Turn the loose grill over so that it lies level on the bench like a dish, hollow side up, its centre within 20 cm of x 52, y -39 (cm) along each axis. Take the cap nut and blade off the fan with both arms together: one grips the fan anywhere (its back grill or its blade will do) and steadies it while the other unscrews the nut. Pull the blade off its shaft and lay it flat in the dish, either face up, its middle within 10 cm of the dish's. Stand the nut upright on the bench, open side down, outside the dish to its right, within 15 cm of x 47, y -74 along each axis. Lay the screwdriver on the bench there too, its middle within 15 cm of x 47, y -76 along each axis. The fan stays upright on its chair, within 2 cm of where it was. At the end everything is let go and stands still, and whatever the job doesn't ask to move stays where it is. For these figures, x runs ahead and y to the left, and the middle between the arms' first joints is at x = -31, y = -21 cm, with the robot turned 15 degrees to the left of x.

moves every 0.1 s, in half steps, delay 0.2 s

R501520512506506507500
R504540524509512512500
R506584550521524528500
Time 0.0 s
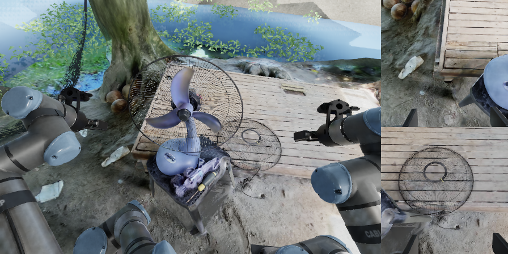C551 R607644345505588547600499490087 L403643359504588546600499492087

R509624572530534540500
R510656586537542553500
R512674594543546560500
R513678587544544562500
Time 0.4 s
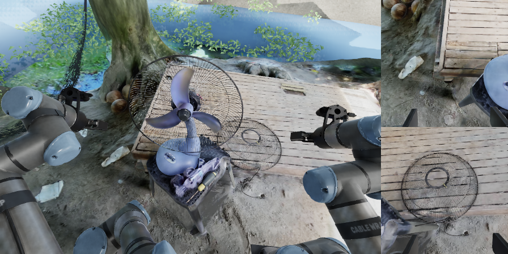C551 R607655352500584554597513480087 L403643359504588546600499492087

R511678582544542562500
R512670567543538560500
R510662557541534558500
R509652545538530555500
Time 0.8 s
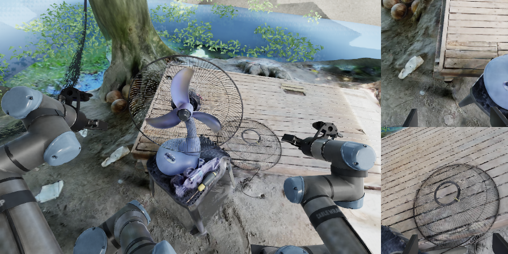C551 R609674362492573568587538469087 L403643359504588546600499492087

R506646535535528553500
R504640524533526552500
R502636516533524552500
R499632506531524550500
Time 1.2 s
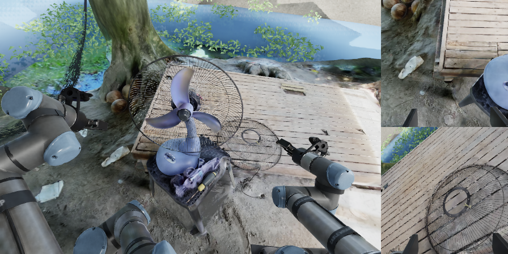C551 R610692369487559580572561466087 L403643359504588546600499492087

R498630499531522550500
R495630489530522548500
R493630481532522548500
R493630471532520548500
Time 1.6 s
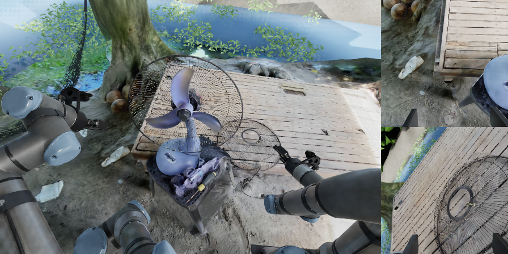C551 R610708371485546588554578469087 L403643359504588546600499492087

R490630465534520547500
R488634458538520548500
R484636450543518549500
R481640447550516554500
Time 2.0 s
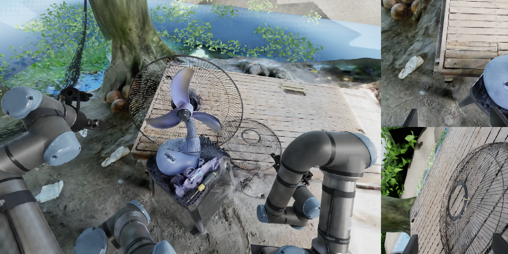C551 R609723370485531594535591476087 L403643359504588546600499492087

R479644445556514554500
R480622451550512548500
R484600459543508541500
R489568470529506528500
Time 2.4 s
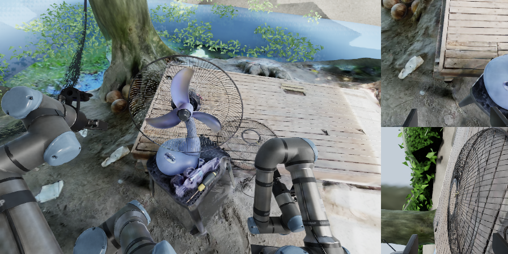C551 R607740365488509599514599493087 L403643359504588546600499492087

R493542481519502518500
R498522490511502510500
R499512494505500505500
R500506498
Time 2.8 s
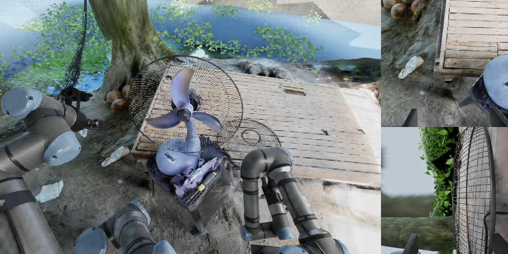C551 R605749361491493599501600507087 L403643359504588546600499492087

hold
hold
hold
hold
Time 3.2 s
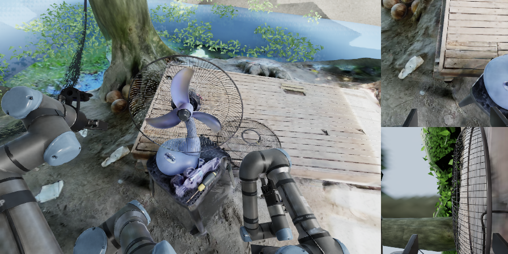C551 R605750361491491599499600509087 L403643359504588546600499492087

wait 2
R500508510508500500500
R499516521519500502500
R496534544538500503500
R493548565552500504500
R492534578546500503500
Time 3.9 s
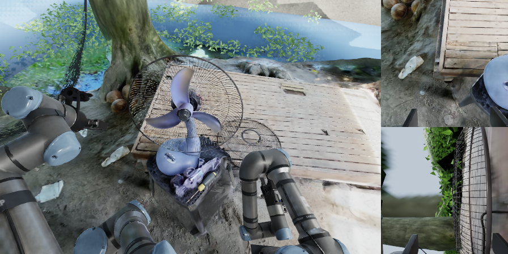C551 R605751362491488599499599512087 L403643359504588546600499492087

R491516584535500502500
R492486580521500501500
R494464571513500501500
R496434552506500501500
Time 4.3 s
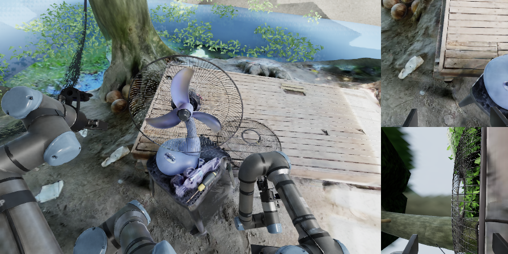C551 R604755370491470595497595530087 L403643359504588546600499492087

R496412536
R498384527502500500485
R497362523500500500485
R498336533500500500464
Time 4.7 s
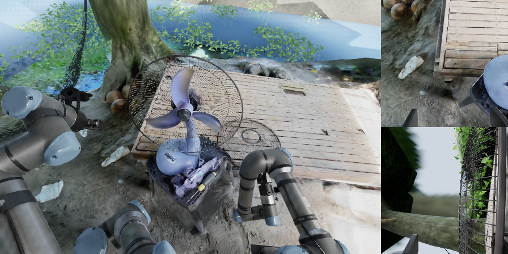C551 R603749377491466594497594534087 L403643359504588546600499492087

R496316544500500500465
R495306563500500500462
R492300578500500500463
R490304597500500500463
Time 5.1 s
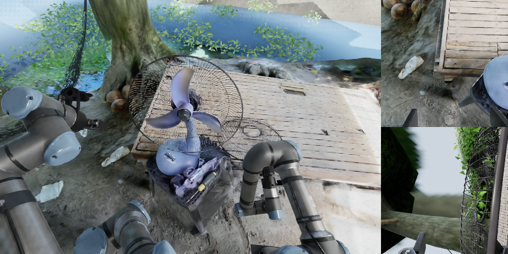C551 R603728382491466594497594534057 L403643359504588546600499492087

R489308610500500500469
R488322622500500500468
R488336630500500500471
R491368615500500500478
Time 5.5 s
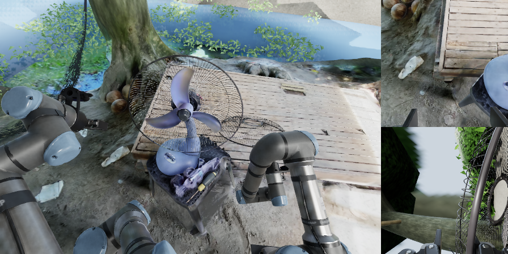C551 R602708392491466594497594533028 L403643359504588546600499492087

R492396596500500500480
R495430565500500502493
R497454540500500502494
R499472521502500501495
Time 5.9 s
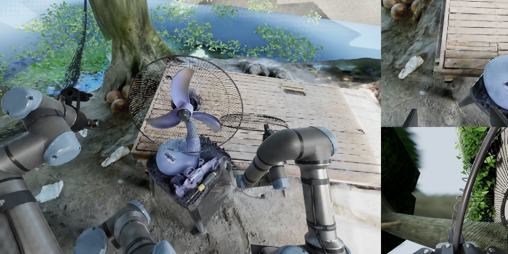C551 R601692406491467594497594533005 L403643359504588546600499492087

R498484511502500500495
R499490506
R500494502
R500496500
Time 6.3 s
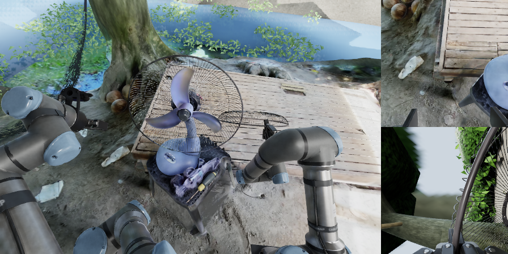C551 R600688410491466594497594533005 L403643359504588546600499492087

hold
hold
hold
hold
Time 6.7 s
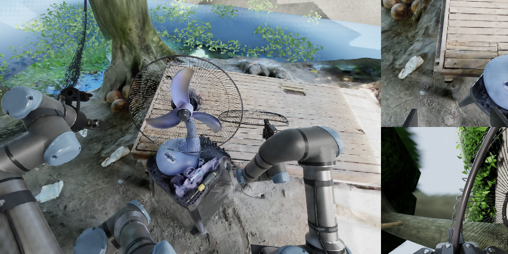C551 R600687410491466594497594534005 L403643359504588546600499492087

R512482505494504510495
R523466511488506517495
R549432523474512539495
R570402533464518556495
R590392540455522568495
R603390543449526578495
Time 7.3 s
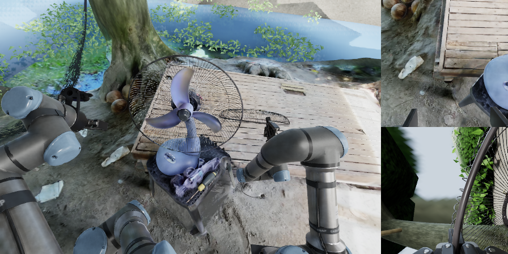C551 R603683412496470595491595530005 L403643359504588546600499492087

R613410541445528581495
R620428539444528583495
R621458535444528585495
R622482530442530586495
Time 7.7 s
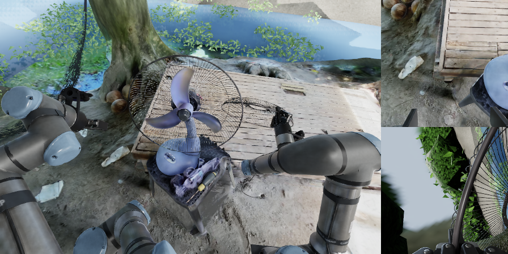C551 R615670418511491599464593512005 L403643359504588546600499492087

R620508527442530586495
R618532521442530586495
R612560514443530588495
R609582509443530588495
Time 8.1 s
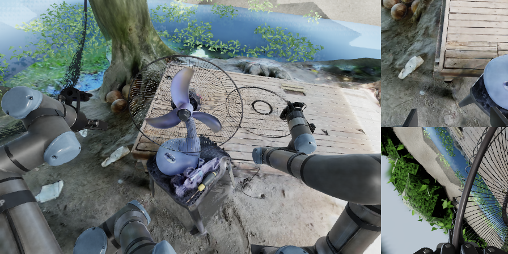C551 R629667422520520596435576498005 L403643359504588546600499492087

R601610502443530588495
R596632496443530588495
R585656488443530588495
R578680481443528588495
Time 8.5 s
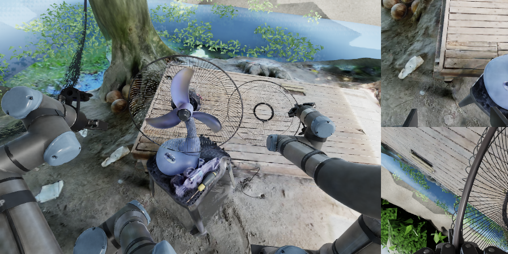C551 R642675424518549585412546492005 L403643359504588546600499492087

R566698474442528586495
R556712466442528586495
R542724459442528586495
R532730455444528583495
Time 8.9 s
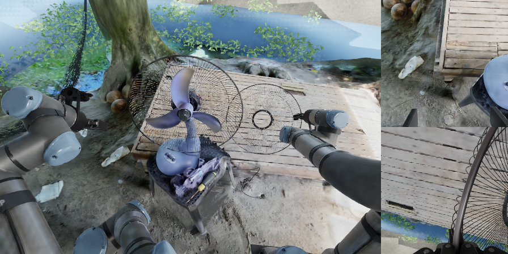C551 R652696422505572569401511497005 L403643359504588546600499492087

R517734451444528583495
R504736450444528583495
R495724452449526578495
R487714456453524571495
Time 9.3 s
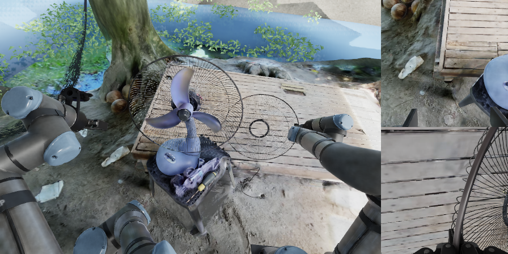C551 R656726417482585549404473511005 L403643359504588546600499492087

R488674466465518552495
R491636478477512534495
R492596485486506520495
R496566493492504510495
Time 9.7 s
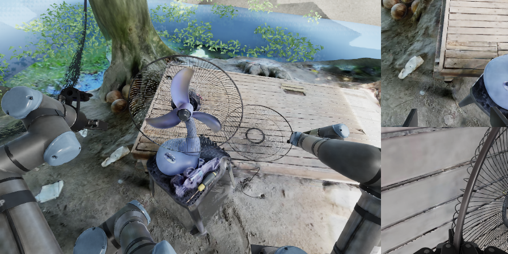C551 R655747412464585537415453525005 L403643359504588546600499492087

R497542495495502505495
R497524497
R498514499
R498510499
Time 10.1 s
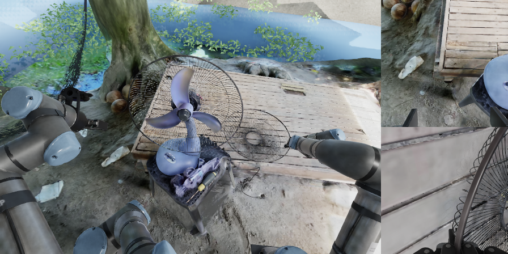C551 R655756411460585535419450529005 L403643359504588546600499492087

R498506499
R500506500
R500504500
hold
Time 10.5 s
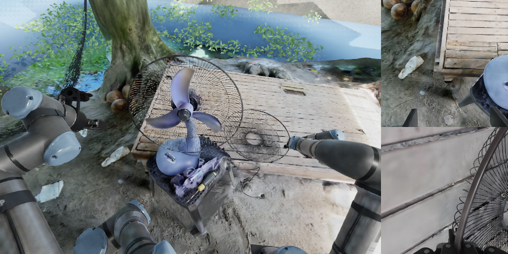C551 R655757411460585534419449529005 L403643359504588546600499492087

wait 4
R500506498
R500512500
R500510498502500500532
R500508500502500500532
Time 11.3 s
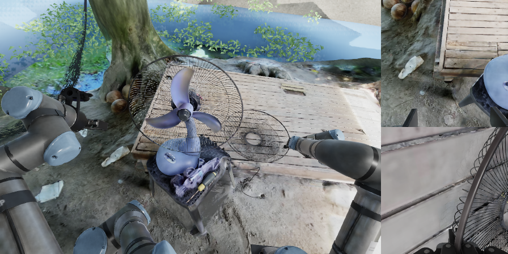C551 R655758411459585534419449529005 L403643359504588546600499492087

R501506498500500500532
R501504496500500500532
R504478489498500499519
R506456480497500497500
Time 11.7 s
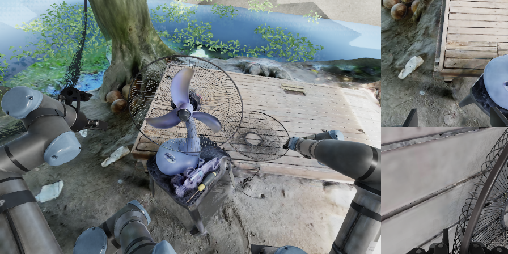C551 R655758411459584535419449529025 L403643359504588546600499492087

R488412458491504490500
R472372437486508483500
R427366417479514474500
R384370404476518469500
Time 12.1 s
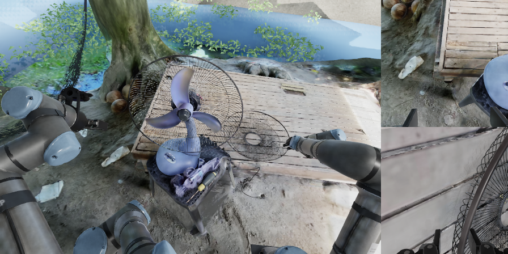C551 R655754409461586533419451530037 L403643359504588546600499492087

R350390396476520467500
R328406391478520468500
R314420386481518472500
R308430386484516477500
